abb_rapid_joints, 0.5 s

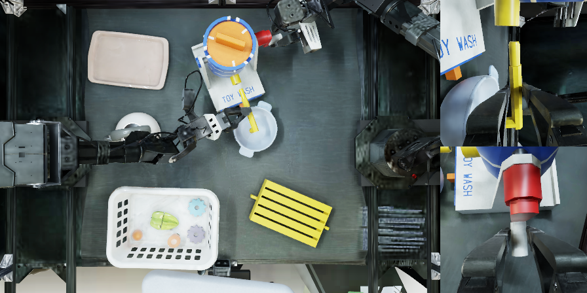R joints -59 15 15 48 59 -102, 287 -126 109, -21 61 -76, 94 34 1, 17. L joints 1 24 32 -40 -49 -65, 106 -58 103, 49 -84 -24, 7 -23 97, 13. Camera 8 16 870, 1 -1 -100, 0 -100 1
T_ROB_R: MoveAbsJ [-58.6,14.8,14.9,47.5,58.9,-102.2], vmax, fine, tool0;
T_ROB_R: g_MoveTo 17.0;
T_ROB_L: MoveAbsJ [1.2,23.9,32.5,-40.0,-48.8,-64.8], vmax, fine, tool0;
T_ROB_L: g_MoveTo 13.4;

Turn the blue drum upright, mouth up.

T_ROB_R: MoveAbsJ [-58.6,15.2,15.0,47.0,59.3,-102.2], vmax, fine, tool0;
T_ROB_R: g_MoveTo 0.0;
T_ROB_L: MoveAbsJ [1.7,25.4,32.9,-40.7,-50.7,-61.7], vmax, fine, tool0;
T_ROB_L: g_MoveTo 0.0;
